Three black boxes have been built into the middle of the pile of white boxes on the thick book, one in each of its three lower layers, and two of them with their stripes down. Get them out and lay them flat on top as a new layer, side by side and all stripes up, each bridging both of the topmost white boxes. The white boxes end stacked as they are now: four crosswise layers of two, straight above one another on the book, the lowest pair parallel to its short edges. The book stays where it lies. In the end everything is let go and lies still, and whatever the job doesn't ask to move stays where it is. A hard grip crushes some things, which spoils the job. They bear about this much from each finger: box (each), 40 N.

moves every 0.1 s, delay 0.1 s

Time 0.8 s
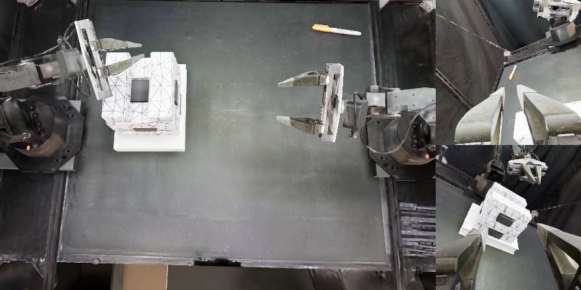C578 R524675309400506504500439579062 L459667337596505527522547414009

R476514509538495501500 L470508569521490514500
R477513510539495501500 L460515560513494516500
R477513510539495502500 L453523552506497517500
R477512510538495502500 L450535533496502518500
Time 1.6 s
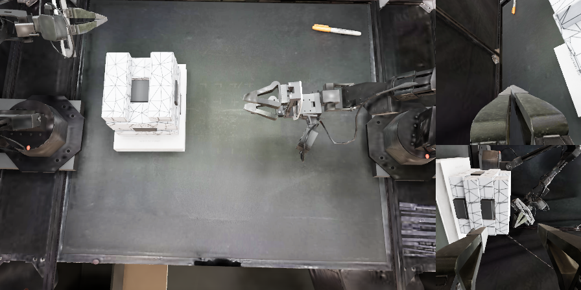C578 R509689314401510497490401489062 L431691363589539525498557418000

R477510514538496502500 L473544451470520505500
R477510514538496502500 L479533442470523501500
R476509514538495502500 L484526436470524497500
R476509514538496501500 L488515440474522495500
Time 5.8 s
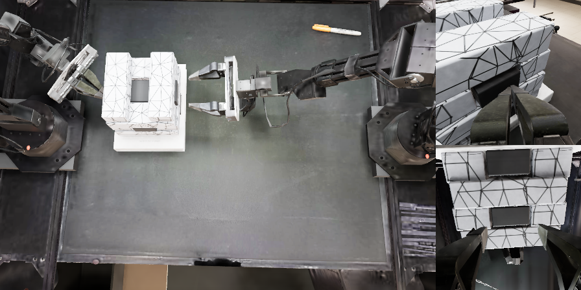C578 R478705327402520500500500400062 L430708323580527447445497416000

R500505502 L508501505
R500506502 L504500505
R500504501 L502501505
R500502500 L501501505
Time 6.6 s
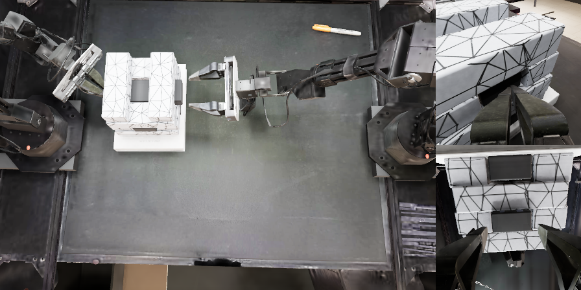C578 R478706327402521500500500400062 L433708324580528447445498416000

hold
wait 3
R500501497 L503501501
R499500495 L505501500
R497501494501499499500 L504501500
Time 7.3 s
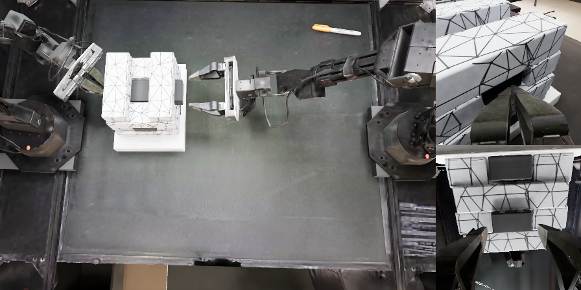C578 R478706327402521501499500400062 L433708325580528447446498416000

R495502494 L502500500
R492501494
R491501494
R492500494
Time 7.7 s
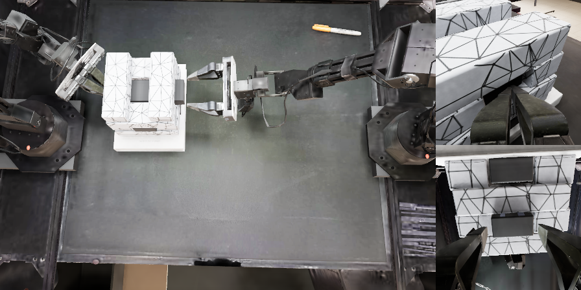C578 R477707327402522501499500400062 L434708325580528447445498416000

R492499494
R491498494
R491498495
R491499494
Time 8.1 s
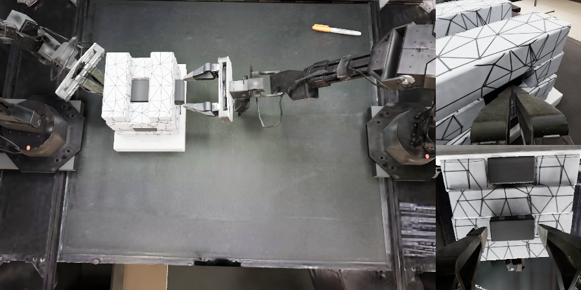C578 R475707327402522501500500400062 L434708325580528447445498416000

R491499494
R493499494
R496499495
R497498494
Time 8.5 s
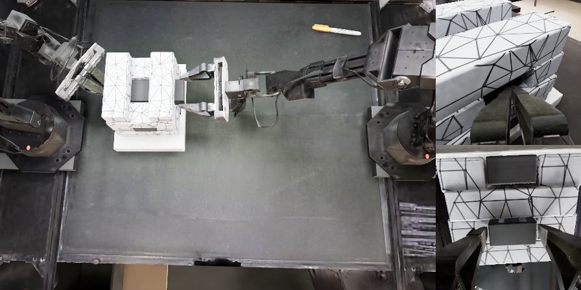C578 R472707327402522500500501400062 L434708325580528447445498416000

R498498497
R499498501500500501500
R499498501
R499497501
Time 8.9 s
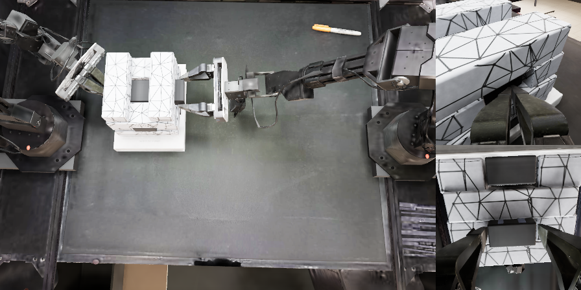C578 R472707327402522500500500400062 L434708325580528447445498416000

R500498500
R500497501
R499497501
R500498500
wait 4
R500499500500500500481
R500499500500500500481
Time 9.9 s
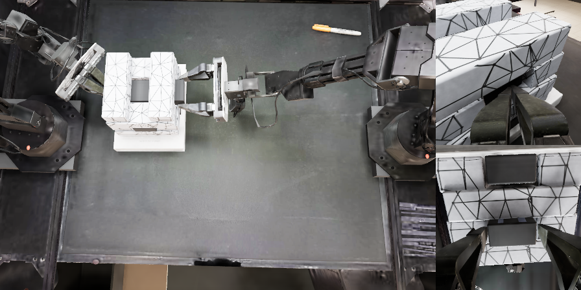C578 R472707327402522500500500400059 L434708325580528447445498416000

R500499500500500500489
R500499500500500500489
R500499500500501500489
R502498500 L500500498500499500500
R503497499 L499499497
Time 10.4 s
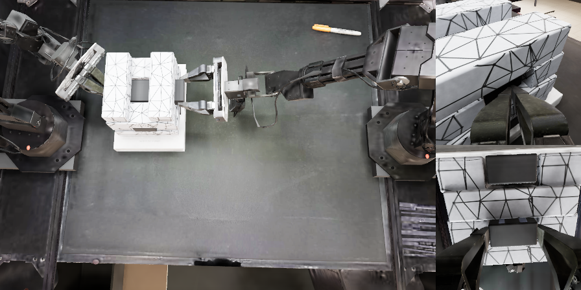C578 R472707327402522501499500400055 L434708325580528447445498416000

R508497499 L493499497
R512498499 L486499497
R519497498 L481500497
R524498499 L480499497
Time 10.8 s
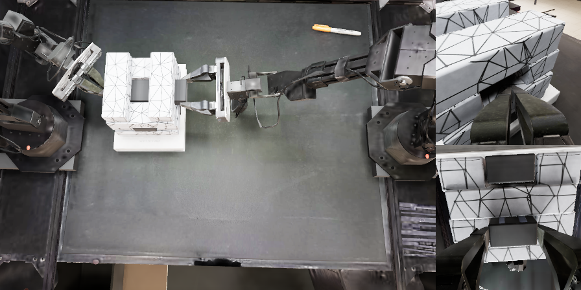C578 R474707327402522501499499400055 L431708325580529448446499416000

R529497501 L478500498
R532499501 L475500501
R533500499 L478500500
R534500499 L482500500
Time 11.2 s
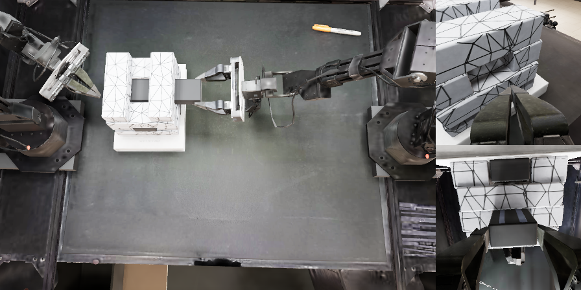C578 R483706327402522501499499400055 L424708325580529448446498416000

R534500499 L490500499
R534501500 L495500500501499499500
R534501499 L499500499
R535502499 L500500499500500499500
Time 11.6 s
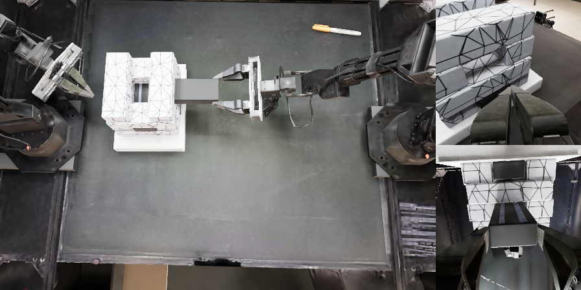C578 R494706327402521501499500400055 L421708325580528448446498416000

R535502499
R535503499
R534503499
R535504499
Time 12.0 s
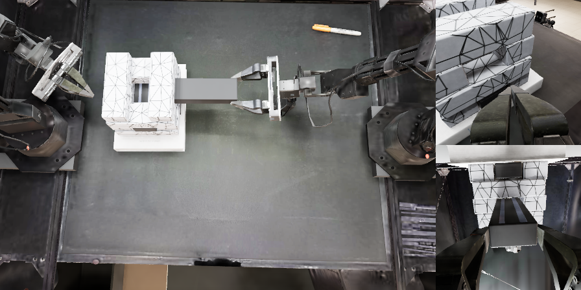C578 R505706327402520501499500400055 L420708325581528448446499416000

R535502500499500499490
R534501499498500500490
R527492498488501502490
R519483498477501505490
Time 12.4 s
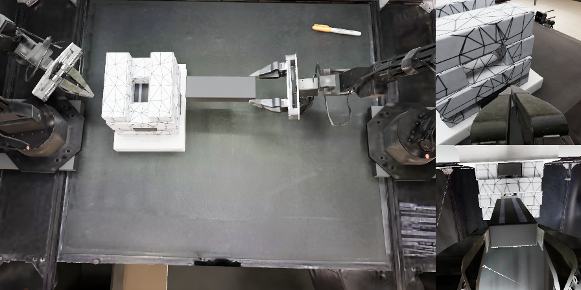C578 R515704328402519501498498400055 L420708325581528448446499416000

R511475498469501506490
R506473500464501507490
R501476499461500505490
R497479500460500504490
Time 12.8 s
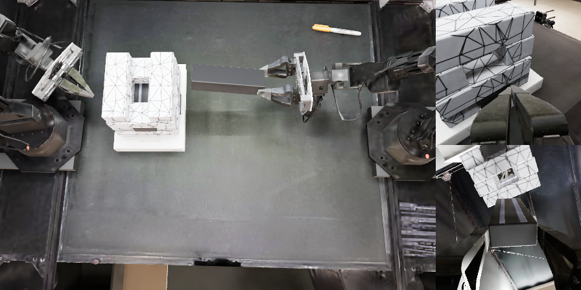C578 R518695328400510497498459409055 L420708325581528448446499416000

R491479502460499503490
R487479503460499503490
R484480506460499503490
R482481506460499502490
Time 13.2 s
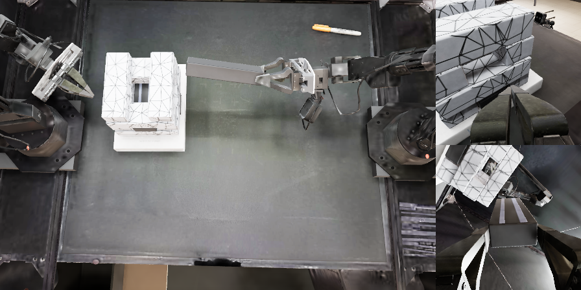C578 R515687330400502494502419441055 L421708325581528448446499416000

R478482506459498502490
R475484505459497501490
R472488506459496500490
R470491507459496500490
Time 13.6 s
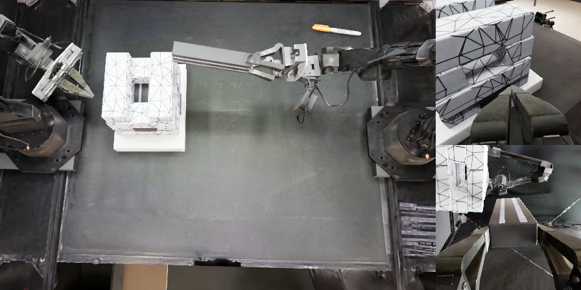C578 R508679333400494493507401489055 L421708325581528448446499416000

R468493506459496500490
R466495507458496499490
R465497507458496499490
R464498507458496499490
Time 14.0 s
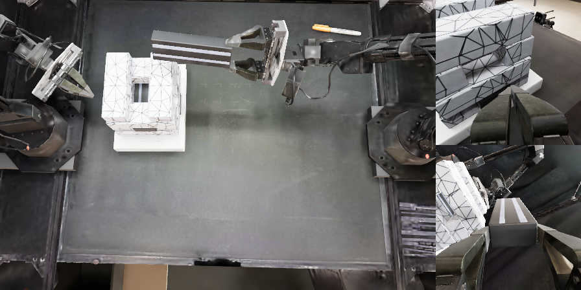C578 R498675337401488493508409540055 L421708325581528448446499416000

R461500506458496500490
R460502506459495500490
R459506505459495500490
R459507505459495500490
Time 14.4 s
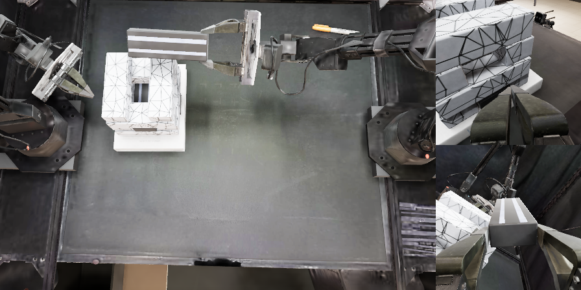C578 R485674340402483495506441581055 L421708325581528448446499416000

R461510504463496500490
R464511503467496500490
R470512501473497500490
R475512500478498500490
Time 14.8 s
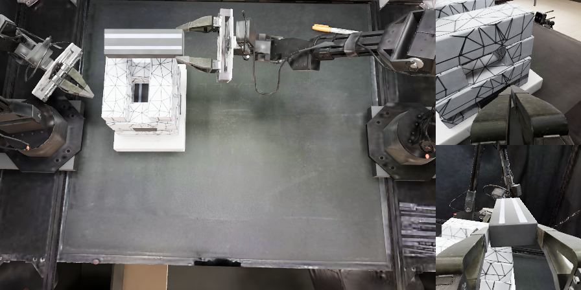C578 R473676343402480499502482598055 L421708325581528448446499416000

R483513498486498500490
R489513497492499500490
R494512497496499500490
R496511496
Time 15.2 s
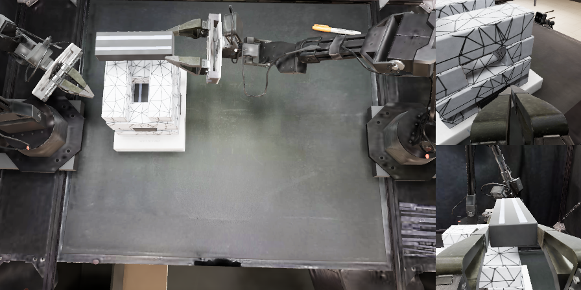C578 R468680344402480501501498600055 L421708325581528448446499416000

R497508495
R498503495
R498502495
R498501495
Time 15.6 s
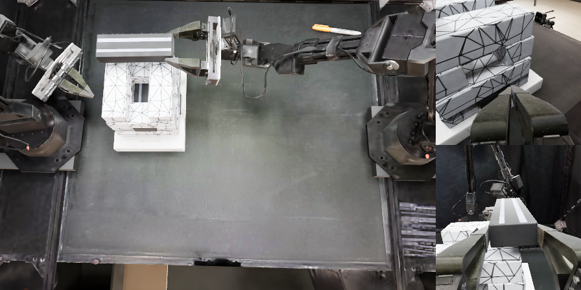C578 R468682344402480501501499600055 L421708325581528448446499416000

R498501495
R498501495
R498502496
R498500498
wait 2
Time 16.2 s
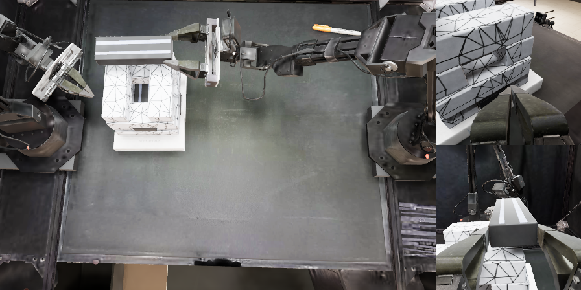C578 R467683343402480500500500600055 L421708325581528448446499416000

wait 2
R501505500
R501509498500501500490
R502511498
R502513497500502500490
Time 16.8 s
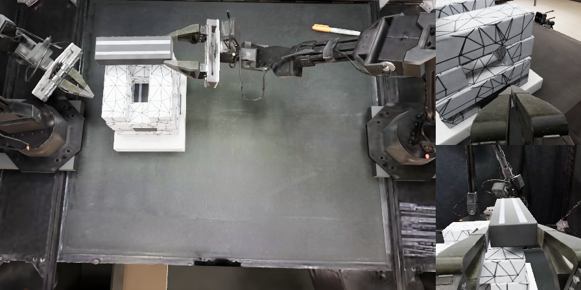C578 R467684343402479501501500600055 L421708325581528448446499416000

R502510498
R502508499
R503506499
R503506500
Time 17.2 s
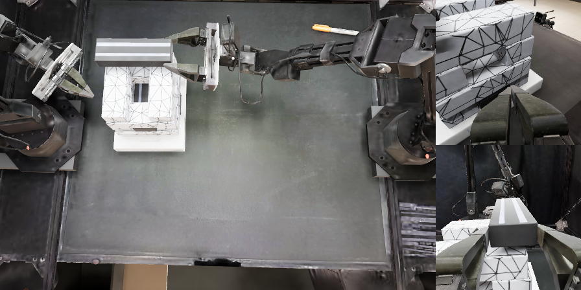C578 R467685343402478502502500600055 L421708325581528448446499416000

R503506499
R503506499
R502505500
R501502500
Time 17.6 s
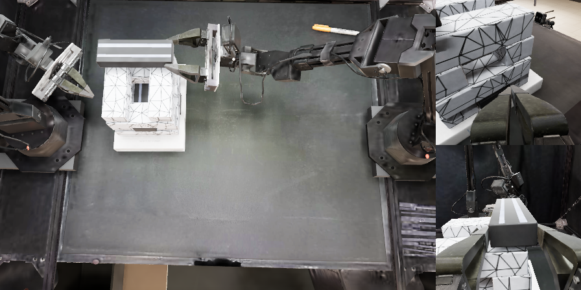C578 R467686342402479502502500600055 L421708325581528448446499416000

hold
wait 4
R500504500 L498505506506501503500
R500509501 L496509513512502506500
R500508500 L494513527522503510500
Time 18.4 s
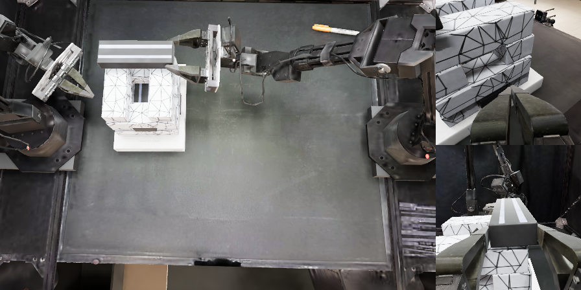C578 R468687342402479502502500600055 L420709325580531449446500416000

R500504501 L492515538530504513500
R500501501500500500514 L495509550536504514540
R500500501500500500508 L498503557539505514540
R500497501500500500506 L508490563542504512540
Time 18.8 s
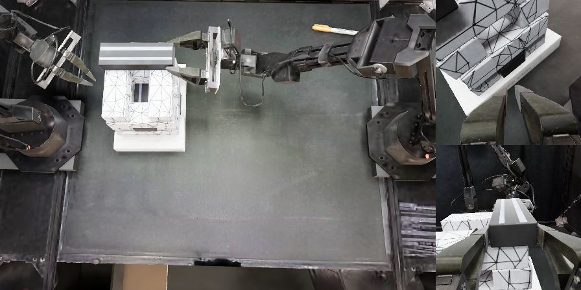C578 R468689342402479502502500600058 L418714338573557461442521422020

R500492500501500501500 L517479566543503510531
R500483501 L531465562542502504518
R501473501 L542455557540502499507
R505467504 L552447544535501494500
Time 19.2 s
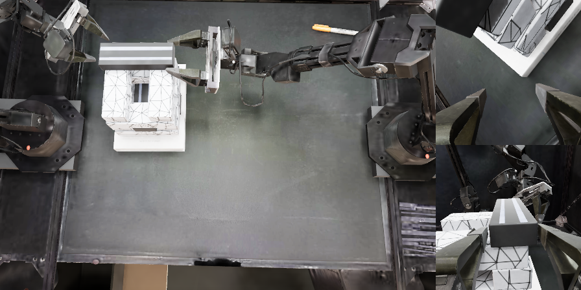C578 R467688342402480502502499600062 L425708358566575492436550442061

R509466507501501501500 L558444534531501491500
R521488501502501496500 L562441521526501487500
R532508496504501491500 L564440512522501485500
R533536486504500487500 L565439500517500483500
